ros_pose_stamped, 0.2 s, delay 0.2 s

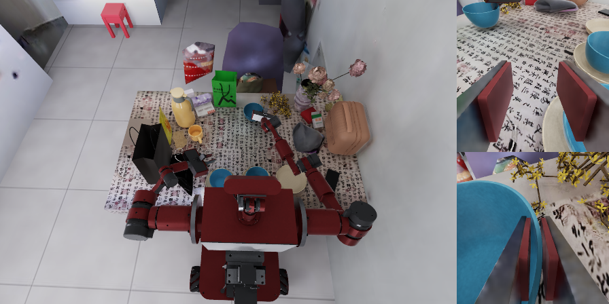R 816 -143 67, 83 -6 -56, -18 -97 -17, 7. L 411 182 164, 48 -76 -44, -84 -53 1, 33. Camera -169 49 1375, 46 3 -89, 3 -100 -2
right_pose: {position: {x: 0.8161, y: -0.1429, z: 0.0671}, orientation: {x: -0.875, y: 0.120, z: -0.467, w: 0.032}}
right_gripper: {position: 0.0069}
left_pose: {position: {x: 0.4106, y: 0.1825, z: 0.1640}, orientation: {x: 0.745, y: -0.406, z: 0.461, w: 0.260}}
left_gripper: {position: 0.0331}

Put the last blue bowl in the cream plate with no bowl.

right_pose: {position: {x: 0.8002, y: -0.1502, z: 0.1212}, orientation: {x: -0.874, y: 0.138, z: -0.466, w: 0.021}}
right_gripper: {position: 0.0000}
left_pose: {position: {x: 0.4085, y: 0.1806, z: 0.1610}, orientation: {x: 0.746, y: -0.407, z: 0.457, w: 0.263}}
left_gripper: {position: 0.0335}
